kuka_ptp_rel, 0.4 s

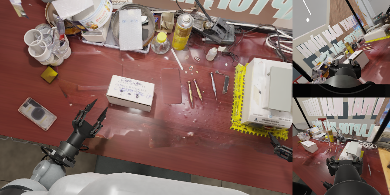R joints 84 -74 -87 115 3 -29 -79, 299 -449 223, 75 32 -58, 39 -92 -1, 89. L joints 116 -65 -32 -120 25 -19 -5, 308 179 182, 91 -39 -14, -39 -72 -57, 51. Camera 123 -13 1087, 25 4 -97, 14 -99 0

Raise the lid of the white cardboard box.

L: PTP_REL {A1 -4.46, A2 2.87, A3 1.39, A4 4.85, A5 13.36, A6 -3.57, A7 -2.49}
L: GRIP(30.0)
